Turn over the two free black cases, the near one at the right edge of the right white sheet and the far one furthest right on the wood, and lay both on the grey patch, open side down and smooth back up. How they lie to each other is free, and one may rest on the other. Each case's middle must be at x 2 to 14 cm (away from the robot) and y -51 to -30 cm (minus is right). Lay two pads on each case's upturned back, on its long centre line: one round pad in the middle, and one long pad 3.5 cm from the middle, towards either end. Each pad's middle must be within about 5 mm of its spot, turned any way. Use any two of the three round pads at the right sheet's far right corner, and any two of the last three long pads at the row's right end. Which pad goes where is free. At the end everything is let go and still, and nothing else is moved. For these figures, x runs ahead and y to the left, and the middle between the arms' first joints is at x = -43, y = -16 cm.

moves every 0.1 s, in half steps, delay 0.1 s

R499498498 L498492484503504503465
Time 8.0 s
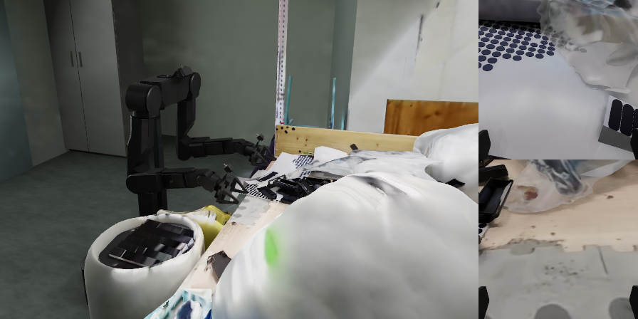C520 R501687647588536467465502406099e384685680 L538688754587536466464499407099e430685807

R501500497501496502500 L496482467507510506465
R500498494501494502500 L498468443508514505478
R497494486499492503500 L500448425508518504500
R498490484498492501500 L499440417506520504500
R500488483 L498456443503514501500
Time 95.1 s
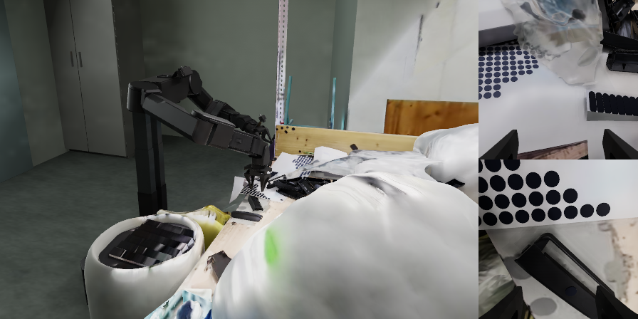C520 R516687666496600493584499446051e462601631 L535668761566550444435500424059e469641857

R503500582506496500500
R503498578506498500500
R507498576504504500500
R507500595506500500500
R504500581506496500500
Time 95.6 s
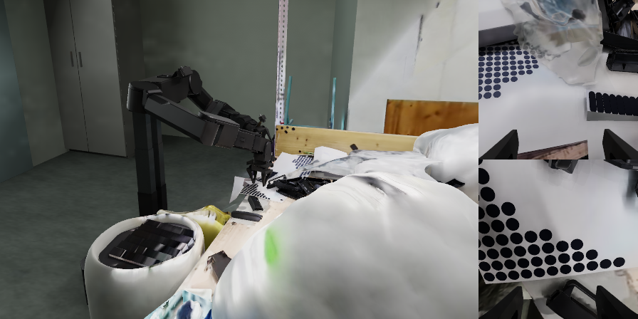C520 R519688682496600496581501441051e467604638 L535668761566550444435500424059e469641857

R504500573506500500500
R506500574504504499500
R507500593506502500500e535502553
R503498578506498500500e529496545
R508500563501498497500
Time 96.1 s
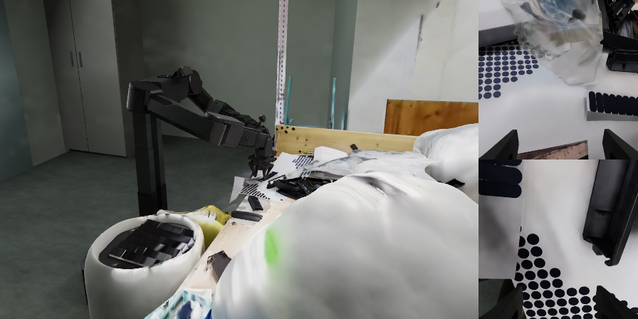C520 R521688700496600502578504438051e473606647 L535668761566550444435500424059e469641857

R510504556499504498500
R509506565502504499500
R506506564
R502520533
R502526512
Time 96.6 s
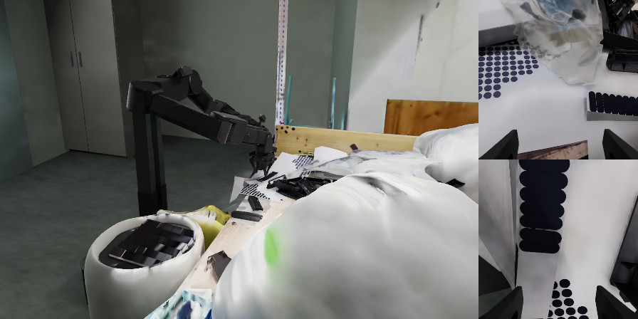C520 R523689712497600503577504437051e478608656 L535668761566550444435500424059e469641857

R501528504
R499524509
R500520511
R499520509e506500517
R498522505500500500500e506500515
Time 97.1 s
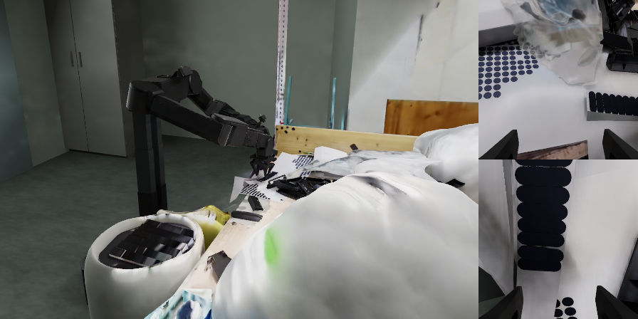C520 R524693714497600504576505435051e478611658 L535668761566550444435500424059e469641857

R499520503
R501512504
R500508506
R496508508
R496506506
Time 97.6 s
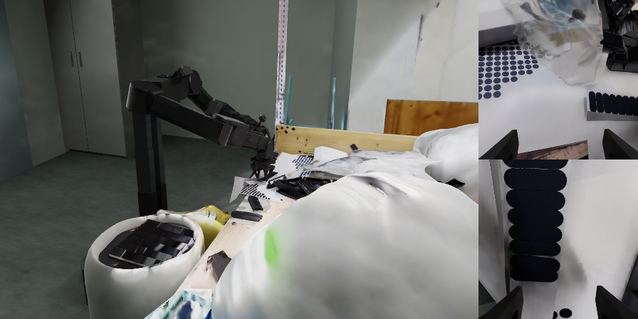C520 R524695713498600504576504435051e479611659 L535668761566550444435500424059e469641857

R496506506
R496506506
R496506506
R496506506
R496506506
R496504506
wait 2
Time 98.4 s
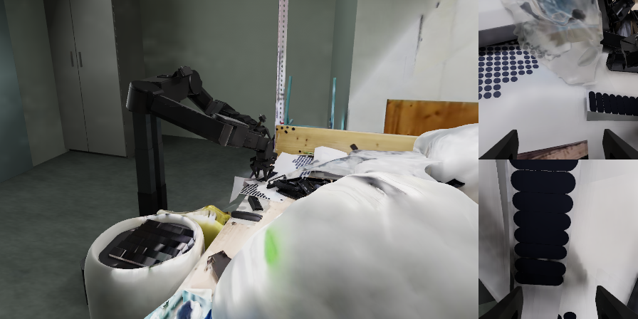C520 R524696714497600504576504435051e479611660 L535668761566550444435500424059e469641857

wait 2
R499502503
R496504508
R495506510
R493506511
R495506510501500502500
R493506509
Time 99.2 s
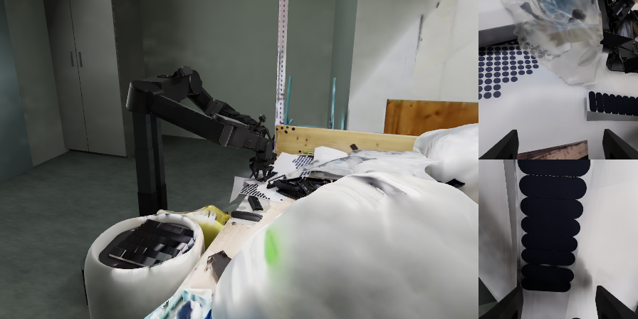C520 R523697716497600504576505435051e480612661 L535668761566550444435500424059e469641857

R493506509501500502500
R493508505
R493508505501498502500
R491508505501498504500
R493508505
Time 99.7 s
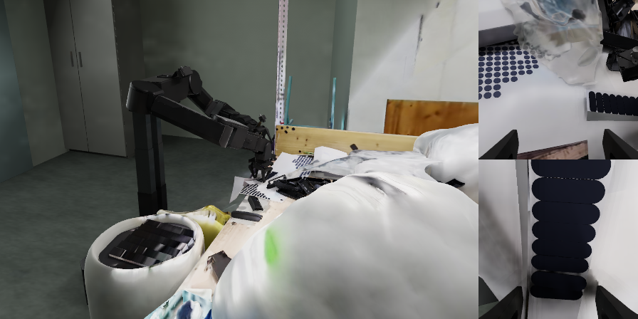C520 R521699717496600504576506436051e480613662 L535668761566550444435500424059e469641857

R492508503
R490510502499502503500
R489512504
R500500500500500500500
hold
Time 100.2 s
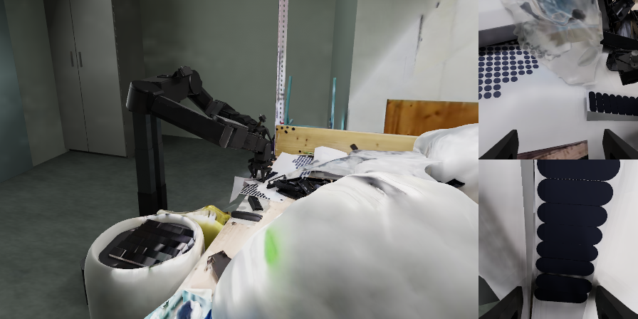C520 R521699718495600504576506436051e480614662 L535668761566550444435500424059e469641857

R500498500
R500496500
R500494500
R498492501
R498492501
R500490500
R501488497
R502486499
R500488500
R501490502502500499495
R500490500502500499495
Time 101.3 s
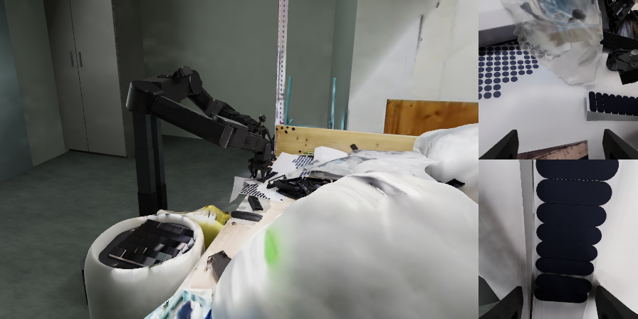C520 R521699718495600504576506435050e480613662 L535668761566550444435500424059e469641857

R500490500502500499492
R500490500500500500492
R499490503500498500492
R501490502502498499492
R501490502502500499492
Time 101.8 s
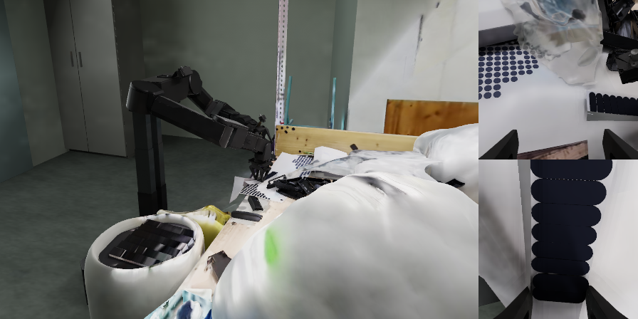C520 R521699718495600504575506435036e480613662 L535668761566550444435500424059e469641857

R500490500502500499493
R501490502502498499495
R500490500500498500495
R500490500500500500506
R503490501
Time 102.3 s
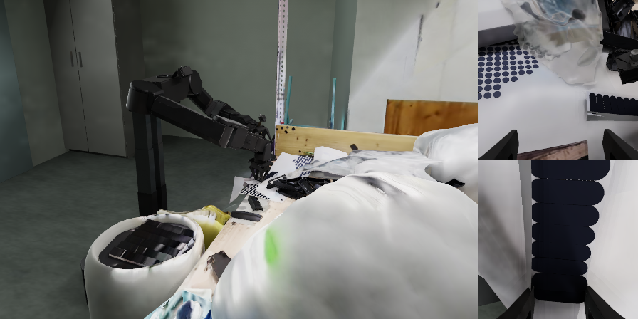C520 R521699718495600504575507435035e480613662 L535668761566550444435500424059e469641857

R501490502
R501490502
R501490502
R501490502
R501490502
R501490502
R502492499
R503494497
R501496497
R501496497
R502496499
R502496499
R502496499
R503496497
R501496497
R503496497
R502496499
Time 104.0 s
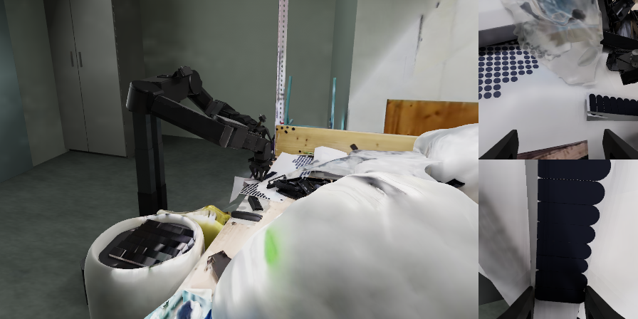C520 R521699718495600504576507435035e480613662 L535668761566550444435500424059e469641857

R502496499
R502496499
R501496497
R501496497
hold
hold
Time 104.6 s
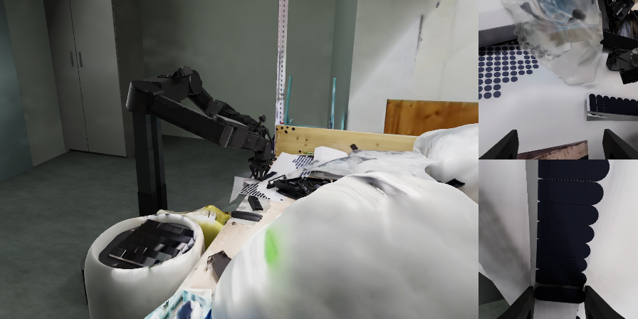C520 R521698718495600504576507435035e480612661 L535668761566550444435500424059e469641857

hold
R508482493
R514464486
R522444460499498498500
R524434438
R515460418497498499500
R504486418497494499500
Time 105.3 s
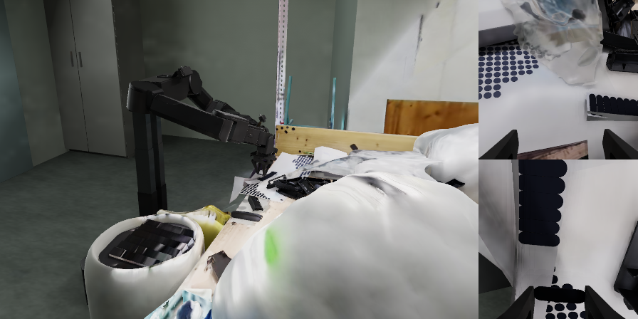C520 R523688710494600503578506437035e479606657 L535668761566550444435500424059e469641857

R491504422497492503500
R490504421497494503500
R494504415494494502500
R496504408494494500500
R496506408494496500500
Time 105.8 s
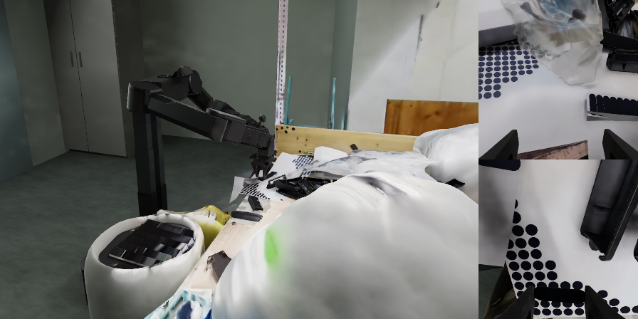C520 R521686696492600502582508444035e474603647 L535668761566550444435500424059e469641857

R498506407494498502500
R499506404492498501500
R502506401492498501500
R498504403494498502500
R501506399492500501500
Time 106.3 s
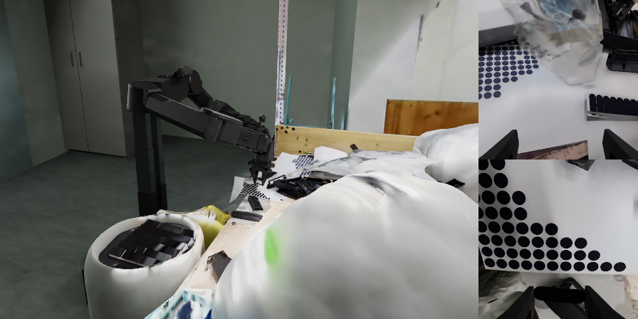C520 R518687677490599498588508452035e469600639 L535668761566550444435500424059e469641857

R499504398492498501500
R499504400494498500500
R499504398494500500500
R497504399492500501500
R495504400492500501500
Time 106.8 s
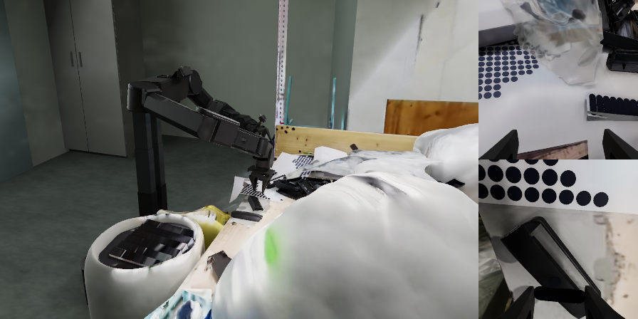C520 R517688658489599495591508459035e465598634 L535668761566550444435500424059e469641857

R496502401492500503500
R495502400492498503500
R498502403492500501500e486510486
R496500414494504500500e486512484
R497504435499506498500
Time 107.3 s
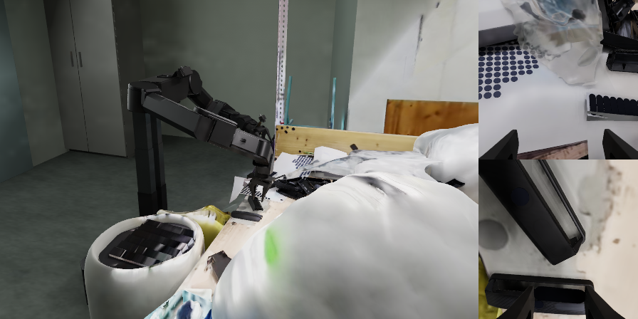C520 R516687638488598488594508466035e463598632 L535668761566550444435500424059e469641857

R492512460
R489522470
R489526470
R486528469
R488522473
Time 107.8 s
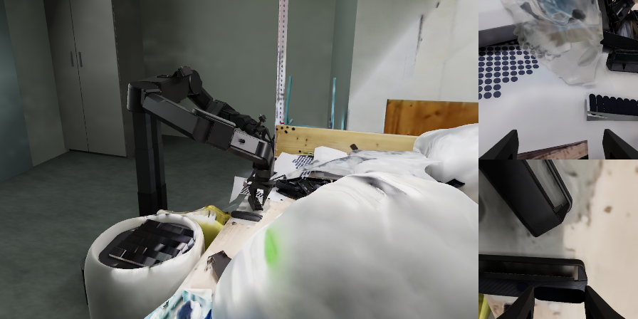C520 R516689631488599488594507466035e462599631 L535668761566550444435500424059e469641857

R491518476499504503500
R490518474
R491522476
R491522480
R492518484
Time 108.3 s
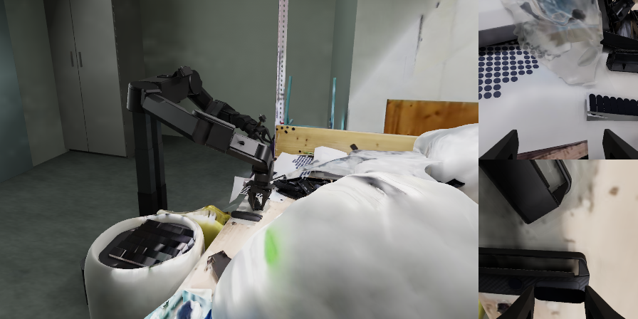C520 R514691627488598487594507466035e462601631 L535668761566550444435500424059e469641857

R494512489
R495510493
R493510494
R493510494
R494510496
R497510497
R497512497
R496510495
R493510494
R493510494
R494510496
R495512498
R495512498
R496508495
R498506494
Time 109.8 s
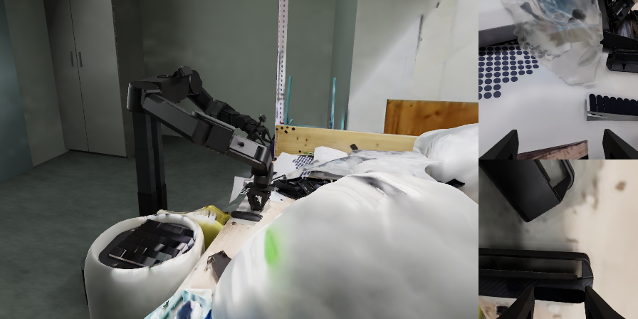C520 R514693627487598487594508465035e462602631 L535668761566550444435500424059e469641857

R497506492
R497506492
R497506492
R497506492
R497506492
R497504497
R497504497
R497504499
R498504501
R497504499
R498508494
R497512491
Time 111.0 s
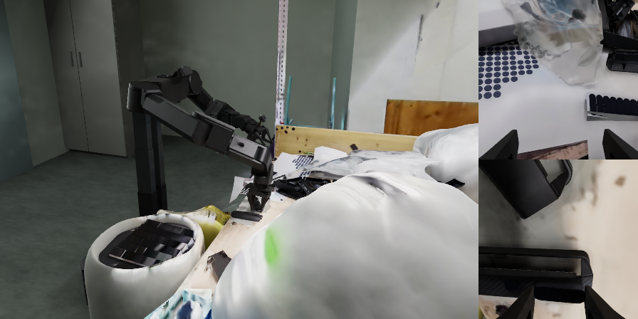C520 R514693626487598487593507465035e462602631 L535668761566550444435500424059e469641857

R493512488
R496510495
R497506497
R499504496
R499504496
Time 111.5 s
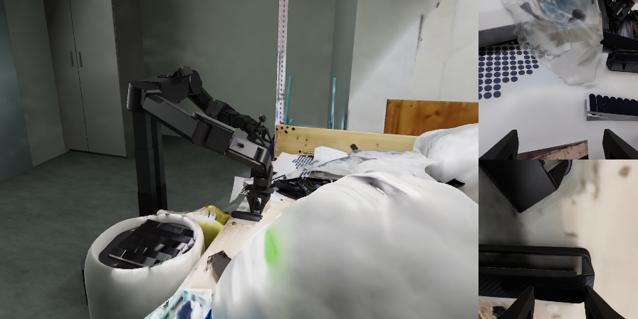C520 R513694625487598487593507465035e462603631 L535668761566550444435500424059e469641857

R499504498
R498504501
R498504501
R498504501
R498504501
R498504501
R498504501
R498504501
R498504501
R498504501
R498504501
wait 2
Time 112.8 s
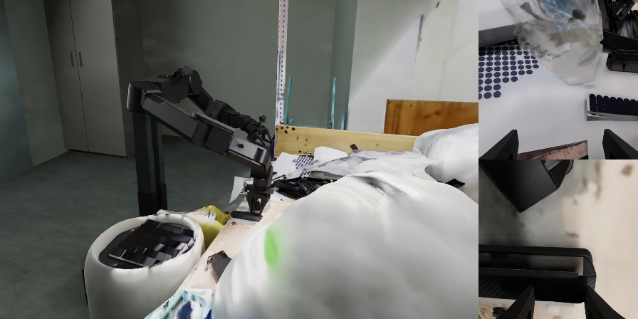C520 R513694624487598487593508464035e462603631 L535668761566550444435500424059e469641857

hold
hold
R502500499500500500518
R499500498500500500518
R500500500500498500512
hold
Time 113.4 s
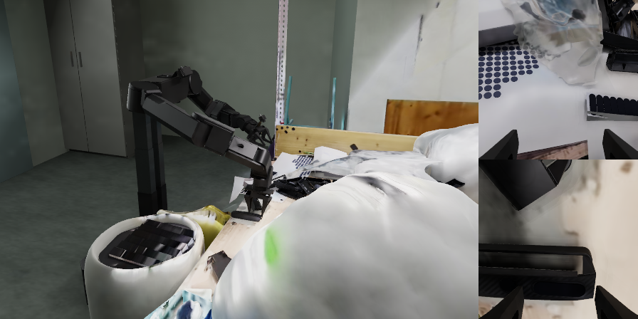C520 R513694624487598487593508464050e462603631 L535668761566550444435500424059e469641857

hold
hold
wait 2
R501500502
R511472507
R520446514502502499500
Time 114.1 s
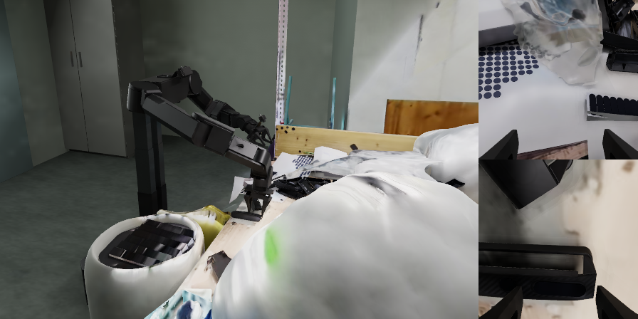C520 R513694624487598487593508465051e462603631 L535668761566550444435500424059e469641857

R526452542502506495500
R527466561499506492500
R509490582503500497500
R500498558
R500498553502500499500
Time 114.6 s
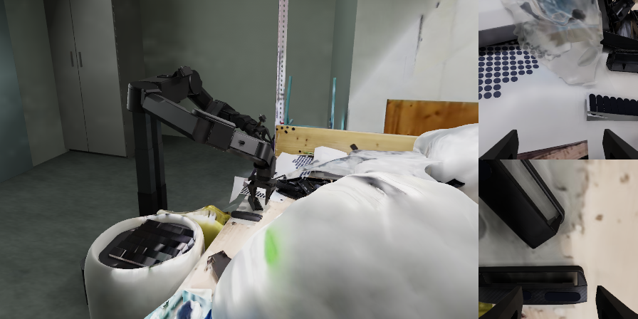C520 R517688634489599490591506459051e462600631 L535668761566550444435500424059e469641857

R504496563501506497500
R500498585506502498500
R498498563e497510499
R500498564504498499500e501514502
R503502578506506498500
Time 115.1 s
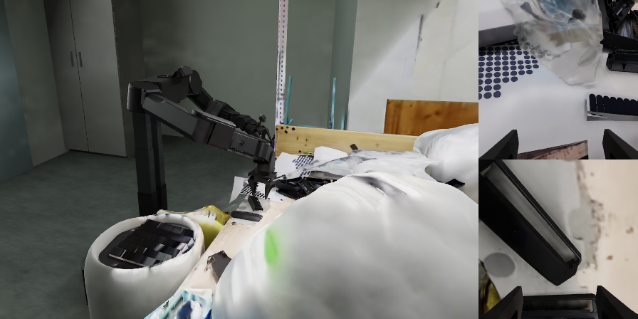C520 R518687647490599491588504453051e462600631 L535668761566550444435500424059e469641857

R500502594506502498500
R499500573
R497500572504498500500
R501500572504506499500
R502500591506502498500
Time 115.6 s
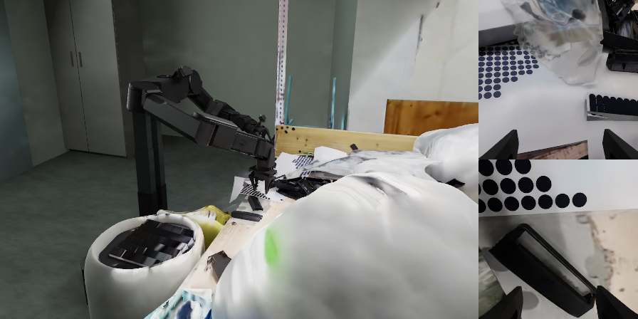C520 R520688661493599493585503447051e464602633 L535668761566550444435500424059e469641857

R497500573506496500500
R498500569504498500500
R500500570504506499500e520496527
R500500592506504498500e528498535
R496496570
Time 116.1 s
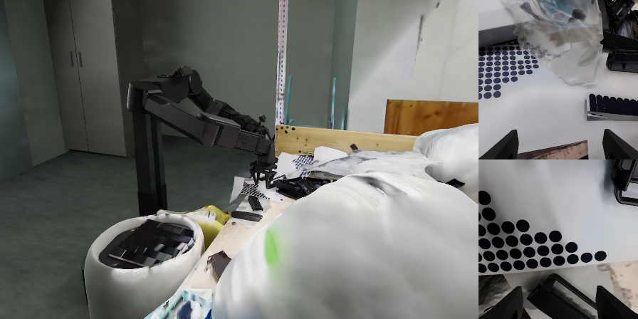C520 R522688677494600497581503442051e467604638 L535668761566550444435500424059e469641857

R494496560502498499500
R499498562502504499500
R499498584502504499500
R495500572
R491502569504498500500
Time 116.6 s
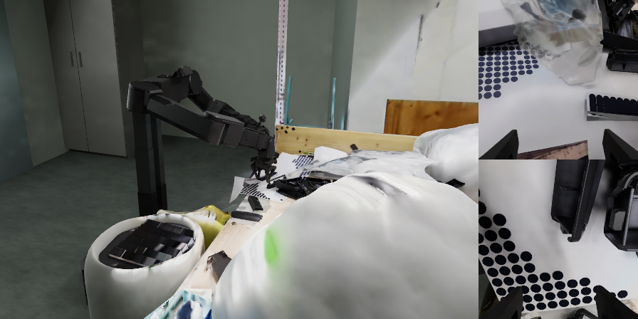C520 R523687692497600498579502438051e472605645 L535668761566550444435500424059e469641857

R497500567504504499500e522498537
R500498585506504498500e526498548
R495496568
R494502560502500499500
R498506552
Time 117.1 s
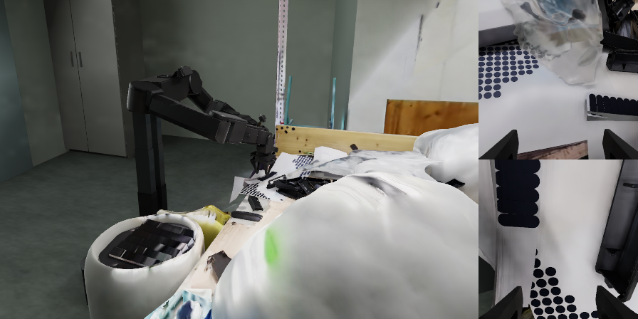C520 R524687707499600502576502435051e477606653 L535668761566550444435500424059e469641857

R498508563502502499500
R496510559
R495520527
R500526504499502503500
R501530497
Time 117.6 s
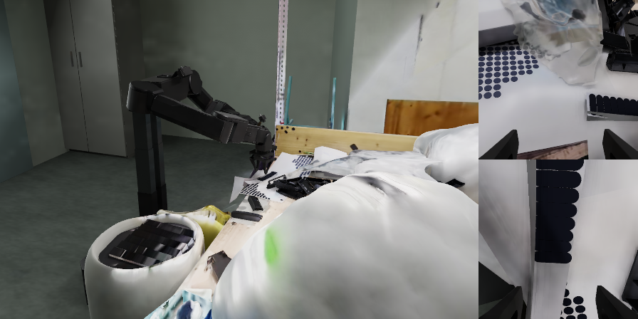C520 R523689718499600503575503434051e480609660 L535668761566550444435500424059e469641857

R502524499e505502513
R499522503e505500513
R499518498
R503516497497502499500
R501522497
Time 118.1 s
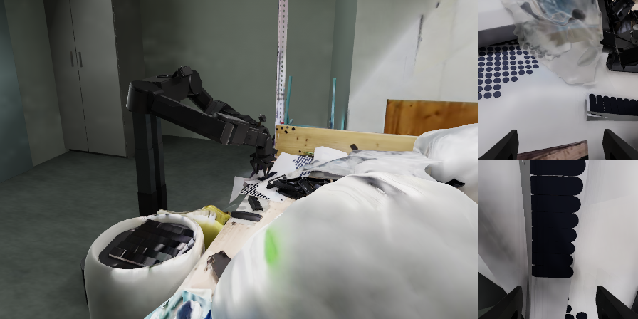C520 R524693719499600504574504433051e480610662 L535668761566550444435500424059e469641857

R497520497
R499514496
R500506496
R500506496
R499506496
R499506496
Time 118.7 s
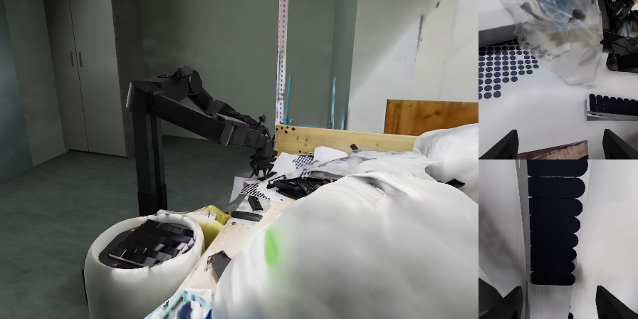C520 R524695719499600504574504433051e480612662 L535668761566550444435500424059e469641857

hold
hold
hold
hold
hold
hold
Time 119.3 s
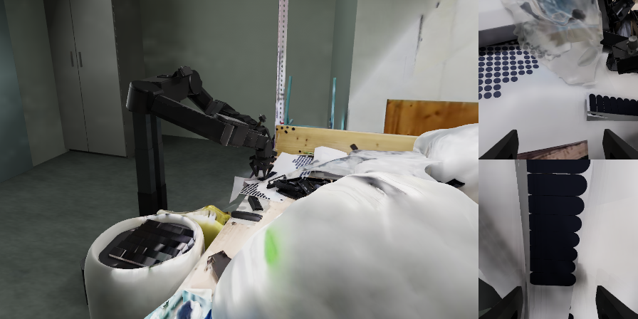C520 R523696719498600503574503433051e480612663 L535668761566550444435500424059e469641857

hold
R503502501
R503502501
R501506504501500502500
R500510504
R498512505501500504500
R494512507
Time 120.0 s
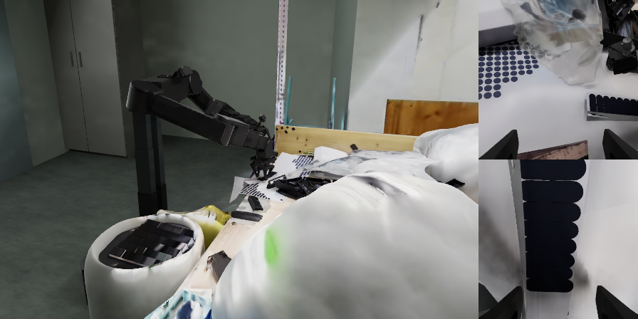C520 R524697719498600503574504433051e481612664 L535668761566550444435500424059e469641857

R492510503501502504500
R489510504
R489512504501500504500
R489510504
R489510504501500504500
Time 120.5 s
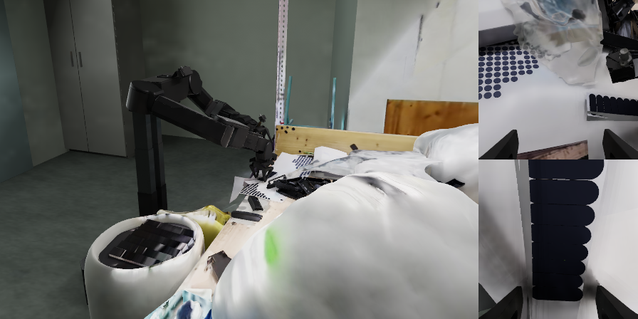C520 R523699720497600504574505433051e480614664 L535668761566550444435500424059e469641857

R487512505
R487510505
R500500500500500500500
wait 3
R498500501500500500495
R500500500500500500495
R498500501500500500492
R496500501500500500492
R496500501501498502492
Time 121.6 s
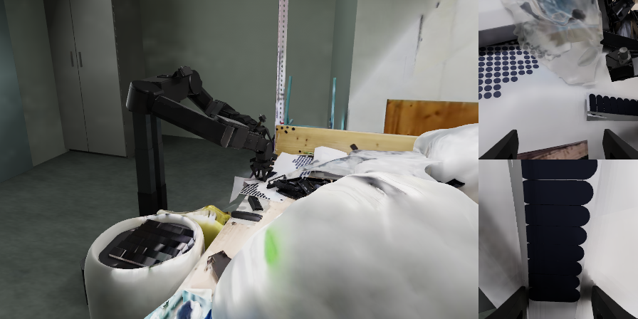C520 R523699719497600503573504432043e480614664 L535668761566550444435500424059e469641857

R495500504501498502492
R496500501500500500492
R497500503500498500493
R495500504501498502494
R495500504501498502495
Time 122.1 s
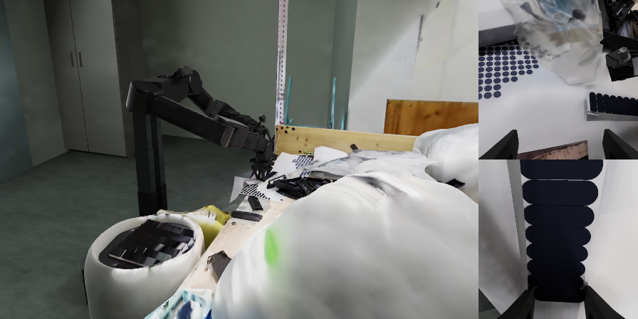C520 R523699719497600504573505432035e480614664 L535668761566550444435500424059e469641857

R497500503500498500506
R497500503
R495500504
R495500504
R495500504
R495500504
R495500504
R495500504
R495500504
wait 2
R505482492
R512462485
R517440460501506502500
R526424437500512500500
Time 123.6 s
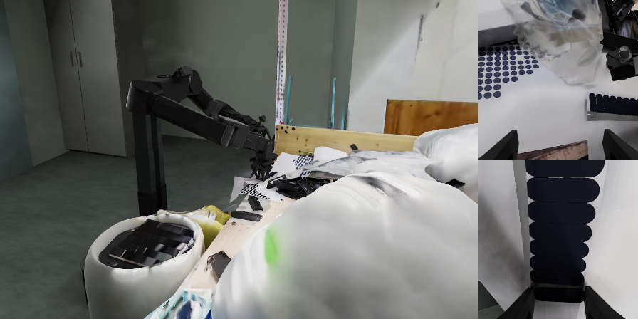C520 R523699719496600504574506433035e481613664 L535668761566550444435500424059e469641857

R519446412500520500500
R506470412500524500500
R491486418500522504500
R493486452501512504500
R497486450503514501500
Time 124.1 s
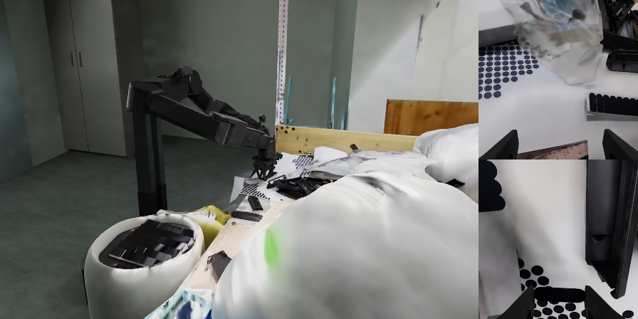C520 R524691701492600502563506423035e476607652 L535668761566550444435500424059e469641857

R495484440501518502500
R493486417500524504500e472480448
R499486439501516502500e481476466
R504482441497514499500
R498486430498518501500
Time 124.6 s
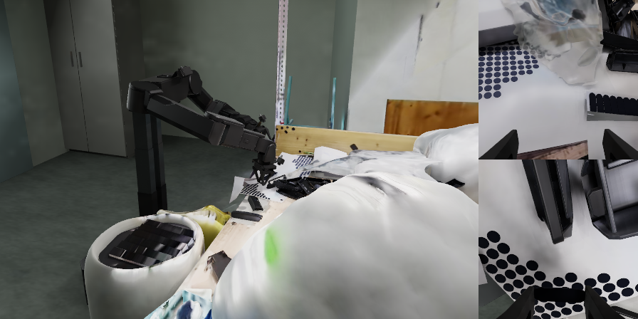C520 R522690689489599503553509415035e472606645 L535668761566550444435500424059e469641857

R492490409497524503500
R496488431499518503500
R499486439499516503500
R498486430499520503500
R498486409496524501500
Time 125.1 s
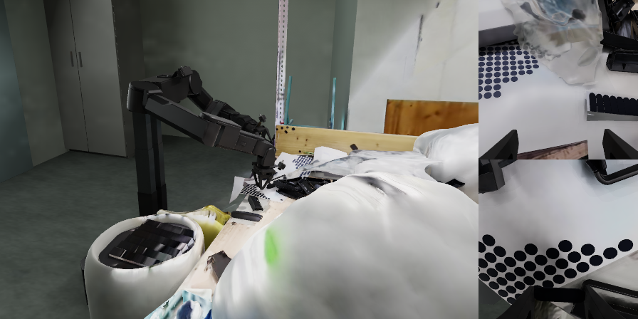C520 R520690678486599504542510410035e468605639 L535668761566550444435500424059e469641857

R503486422497520499500e480476473
R505484426498520501500e484474478
R504484424494520502500
R503488420496522501500
R499490422496520501500
